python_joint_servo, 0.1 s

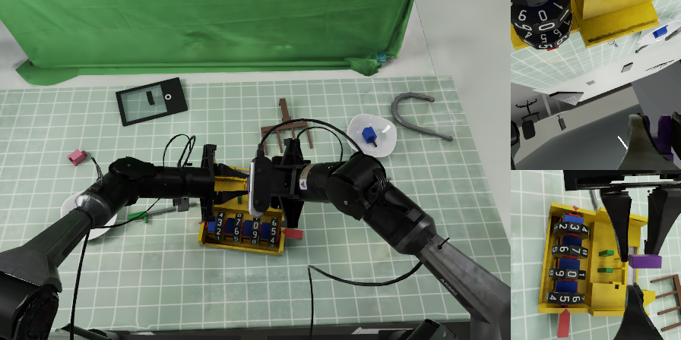R joints 40 82 -75 9 52 -55, 269 -26 249, 35 46 -82, 93 -3 38, 40. L joints -17 91 -53 -80 53 -41, 295 24 184, 17 -86 -47, 93 -1 37, 25. Camera -1 -1 860, 44 0 -90, 0 -100 0
right.servo_j([0.691, 1.430, -1.305, 0.164, 0.914, -0.951])
right.gripper.move(0.040)
left.servo_j([-0.303, 1.584, -0.919, -1.392, 0.919, -0.717])
left.gripper.move(0.025)

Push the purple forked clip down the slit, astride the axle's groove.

right.servo_j([0.699, 1.431, -1.320, 0.173, 0.927, -0.959])
left.servo_j([-0.317, 1.585, -0.921, -1.426, 0.926, -0.696])
left.gripper.move(0.000)
